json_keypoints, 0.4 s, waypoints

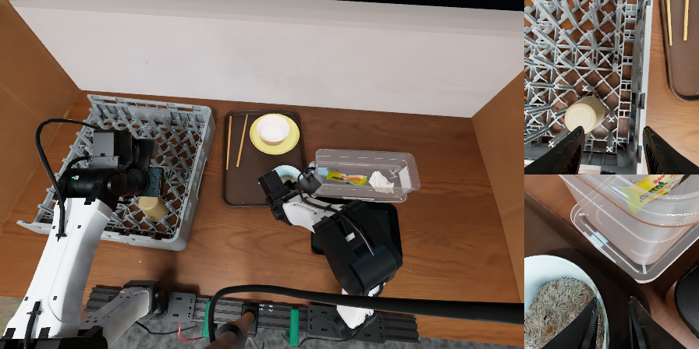R 365 -130 44, 59 -38 -72, -66 -74 -14, 24. L 282 270 231, 48 1 -88, 2 -100 0, 45. Camera 4 -24 849, 46 3 -89, 8 -100 1
{"right": {"points": [294.8, -84.5, 129.7, 379.3, -114.0, 46.9, 350.7, -146.4, 40.7]}, "left": {"points": [225.2, 268.4, 336.2, 282.9, 237.2, 230.5, 281.5, 302.6, 230.7]}}

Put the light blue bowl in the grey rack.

{"right": {"points": [291.1, -78.5, 127.6, 370.3, -116.8, 45.3, 357.4, -131.7, 42.3]}, "left": {"points": [225.2, 268.6, 336.1, 282.8, 237.8, 230.4, 281.5, 302.3, 230.6]}}
